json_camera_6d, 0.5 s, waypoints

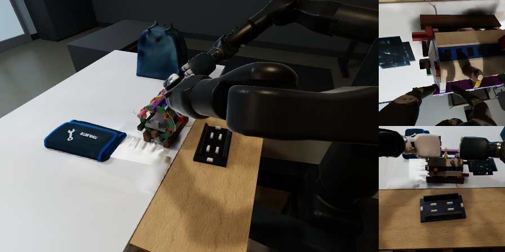R -13 -136 810, -69 51 51, -27 46 -84, 22, tips 9 93 176, 9 136 188, -6 89 119, -24 94 123, -44 99 121. L -71 -65 722, -62 37 69, 41 -60 69, 22, tips -13 103 175, -12 149 179, 3 103 116, 23 104 115, 41 111 118. Camera 570, 0 -77 -63
{"right": {"position": [-0.013, -0.136, 0.810], "rotation": [0.669, 0.721, 0.179, -0.275, 0.464, -0.842], "gripper": 0.022, "thumb": [0.009, 0.093, 0.176], "index": [0.009, 0.136, 0.188], "middle": [-0.006, 0.089, 0.119], "ring": [-0.024, 0.094, 0.123], "little": [-0.044, 0.099, 0.121]}, "left": {"position": [-0.071, -0.065, 0.722], "rotation": [-0.672, -0.708, -0.218, 0.410, -0.600, 0.687], "gripper": 0.022, "thumb": [-0.013, 0.103, 0.175], "index": [-0.012, 0.149, 0.179], "middle": [0.003, 0.103, 0.116], "ring": [0.023, 0.104, 0.115], "little": [0.041, 0.111, 0.118]}}

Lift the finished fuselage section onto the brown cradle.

{"right": {"position": [0.087, -0.176, 0.832], "rotation": [0.544, 0.764, -0.347, -0.496, -0.040, -0.867], "gripper": 0.026, "thumb": [0.009, 0.093, 0.176], "index": [0.009, 0.135, 0.188], "middle": [-0.006, 0.089, 0.119], "ring": [-0.024, 0.094, 0.123], "little": [-0.044, 0.099, 0.121]}, "left": {"position": [-0.020, -0.001, 0.631], "rotation": [-0.829, -0.266, -0.493, 0.059, -0.917, 0.395], "gripper": 0.027, "thumb": [-0.013, 0.104, 0.175], "index": [-0.012, 0.148, 0.179], "middle": [0.003, 0.103, 0.116], "ring": [0.023, 0.104, 0.115], "little": [0.041, 0.111, 0.118]}}
